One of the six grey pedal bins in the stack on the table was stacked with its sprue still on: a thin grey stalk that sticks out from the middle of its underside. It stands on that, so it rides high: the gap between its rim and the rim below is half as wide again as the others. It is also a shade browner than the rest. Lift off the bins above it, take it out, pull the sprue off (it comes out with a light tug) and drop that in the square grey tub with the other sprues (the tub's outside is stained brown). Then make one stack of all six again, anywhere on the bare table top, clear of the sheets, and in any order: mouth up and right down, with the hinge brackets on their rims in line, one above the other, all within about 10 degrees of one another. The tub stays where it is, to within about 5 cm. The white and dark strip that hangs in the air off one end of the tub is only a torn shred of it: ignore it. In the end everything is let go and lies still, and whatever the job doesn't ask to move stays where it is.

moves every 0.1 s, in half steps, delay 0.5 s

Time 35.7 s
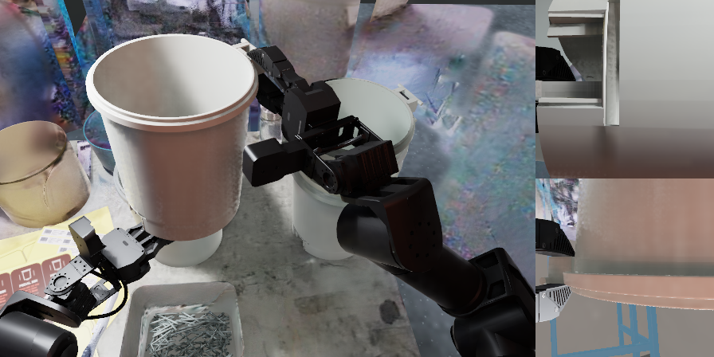C549 R496603401450505586504400508032e586657315 L467668380566500575575497434005e403701256

L500522500
L498532498
L498536498
L500526496
L500518496
L500518498e513508491
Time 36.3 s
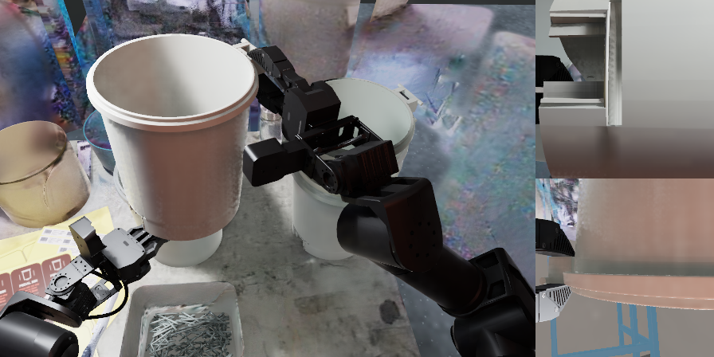C549 R496603401450505586505400509032e586657315 L467668380566499575575498434005e403701256

L500518498e513508491
L498516498
L498516498
L500510498
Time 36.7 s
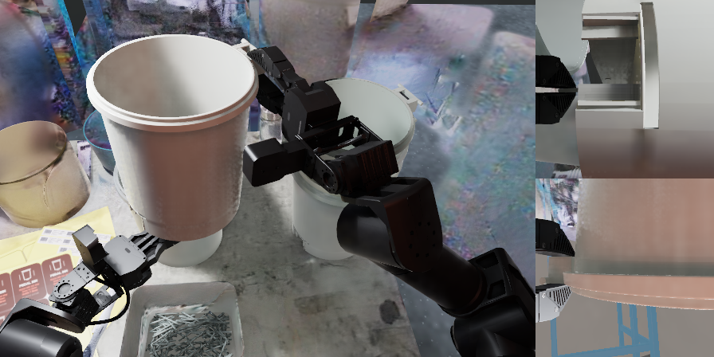C549 R496603401450505586504400509032e586657315 L467674380566500575575497434005e404702253

L502506498
hold
hold
hold
